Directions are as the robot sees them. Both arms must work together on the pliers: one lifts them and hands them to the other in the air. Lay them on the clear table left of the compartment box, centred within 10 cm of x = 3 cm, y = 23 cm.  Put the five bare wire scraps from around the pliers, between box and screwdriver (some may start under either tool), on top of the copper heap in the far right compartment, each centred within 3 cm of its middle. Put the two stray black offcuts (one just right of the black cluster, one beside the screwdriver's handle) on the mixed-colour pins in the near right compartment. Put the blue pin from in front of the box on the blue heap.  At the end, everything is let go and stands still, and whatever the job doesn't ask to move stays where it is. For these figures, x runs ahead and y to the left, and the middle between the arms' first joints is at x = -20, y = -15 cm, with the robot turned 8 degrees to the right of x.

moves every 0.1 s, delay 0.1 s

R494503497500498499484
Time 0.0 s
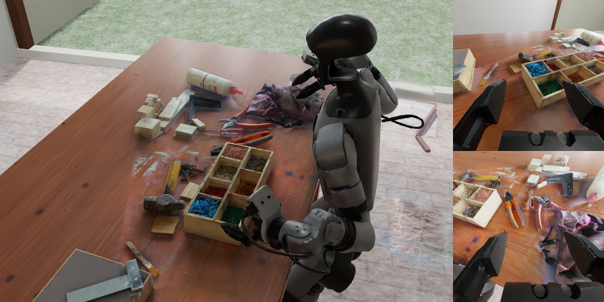C536 R546675566419558491497510599080e609669539 L498682435433525570570493571080e567686424

R487505493501497498484
R472512484502492495491
R461517477503489492500
R452523471504486490500
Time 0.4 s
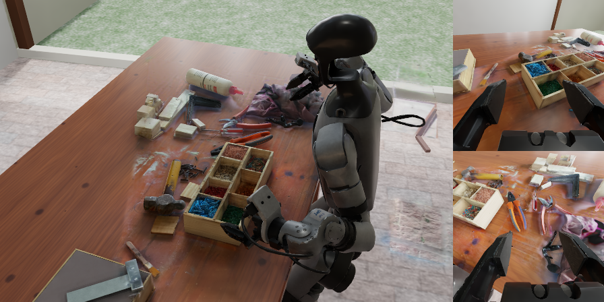C536 R539677563421560488491509599065e605670542 L498682435433525570570493571080e567686424

R451527469503486489500
R451529468503486488500e450497524
R452530468503486487500e447495519
R457529470503486487500
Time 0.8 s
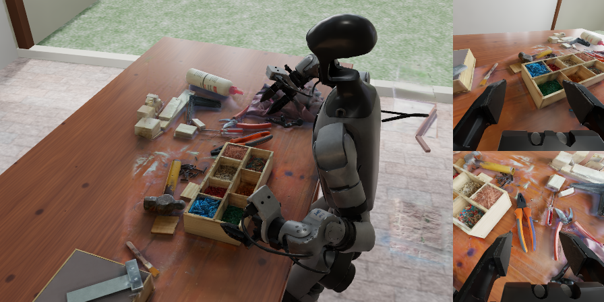C536 R520683553430568479475505597065e588671551 L498682435433525570570493571080e567686424

R462527473503488489500
R474522482502492491500
R481514488502495495500
R490507497502498498500
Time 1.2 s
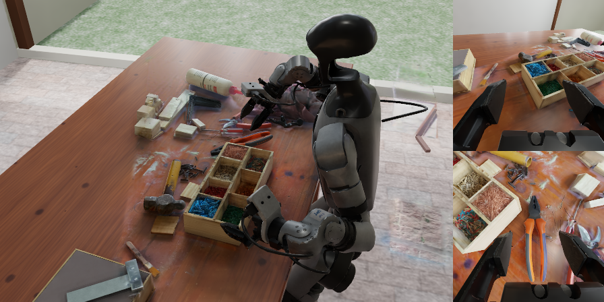C536 R507692543442576471463507592065e573669554 L498682435433525570570493571080e567686424

R494500499e496495503
R496497502
R497495499
R496495499
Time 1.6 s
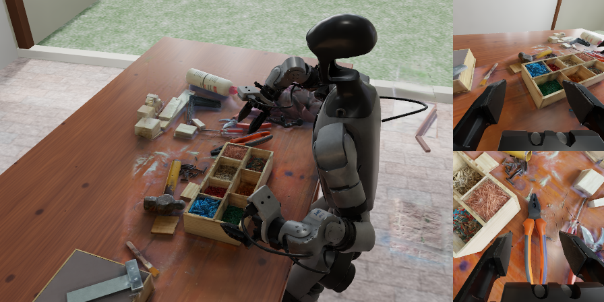C536 R506694543444578471462507592065e572668555 L498682435433525570570493571080e567686424

R497495501
R497496501
R498497501
R498498501
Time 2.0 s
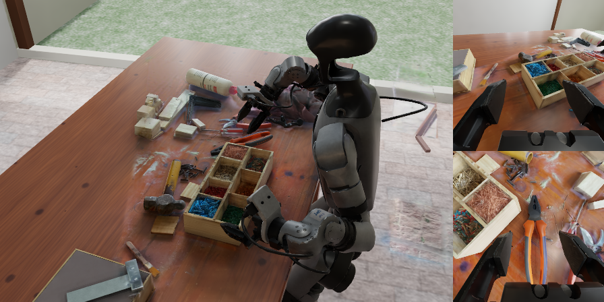C536 R505693543443577471462506592065e572668555 L498682435433525570570493571080e567686424

hold
hold
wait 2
R499508500
R498516500
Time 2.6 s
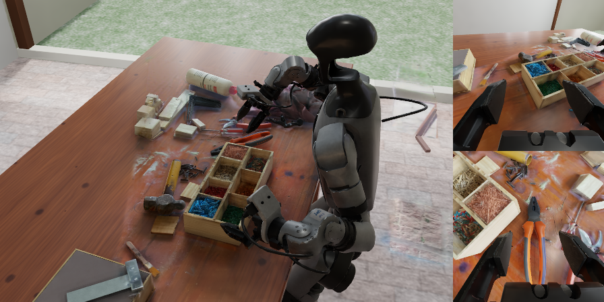C536 R505692543443577471462506592065e572668555 L498682435433525570570493571080e567686424

R497531499
R496541500
R496540500
R498534500
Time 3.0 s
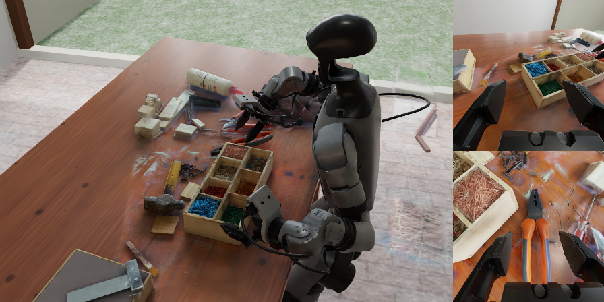C536 R504703543443577471462507592065e574671553 L498682435433525570570493571080e567686424

R499523499
R500517499
R500509499
R501505499
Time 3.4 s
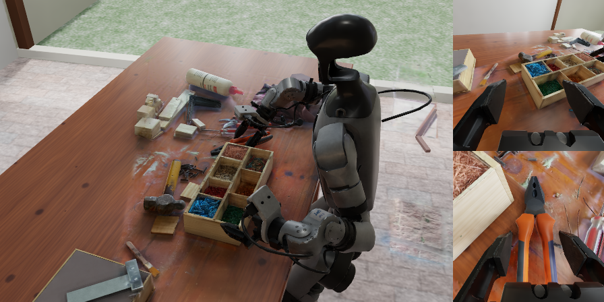C536 R503710543443577471462506592065e576673551 L498682435433525570570493571080e567686424

R502503499500500499460
R502502498500500499460
R502502498500500499460
R502502499500500499460
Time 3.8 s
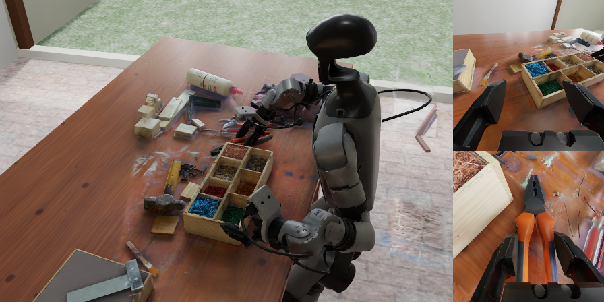C536 R503710543443577471462506592047e576673551 L498682435433525570570493571080e567686424

R502502499500500499460
R501502499500500500460
R501497500
R502491500
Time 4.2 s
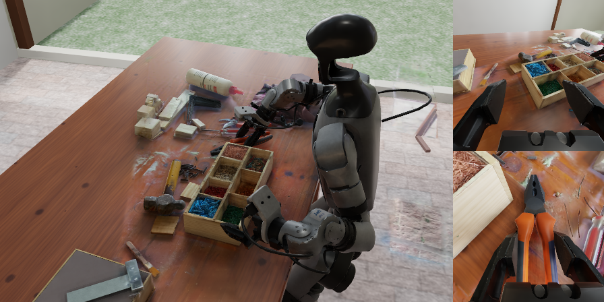C536 R503710543442577472462505592047e576673551 L498682435433525570570493571080e567686424

R502476502
R501462504
R497450505
R496447503499499503490
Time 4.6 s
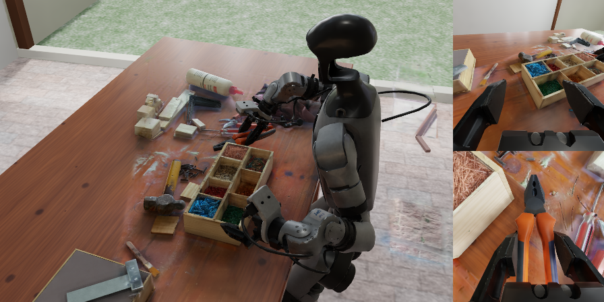C536 R505704544445579473463506593047e575671553 L498682435433525570570493571080e567686424

R498459503
R499470502
R499483501
R497488501500500503490e501492504
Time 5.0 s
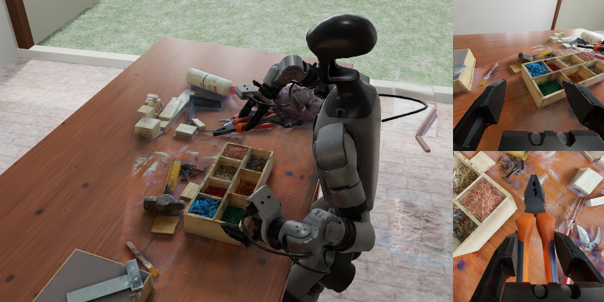C536 R505693545445579472463507593047e572666556 L498682435433525570570493571080e567686424

R495490500500499504490e501493504
R494491500500499504490
R494492499500499504490
R495493500
